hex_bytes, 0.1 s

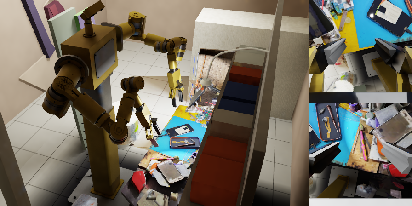R 22 1162 1341, 43 90 -7, -17 0 -98, 87. L 149 1177 1720, 15 98 -13, -59 -1 -81, 64. Camera 1290, 0 56 83, 100 0 0

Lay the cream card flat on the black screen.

8008008008008008000877A878C7BB8077B57BB4EA
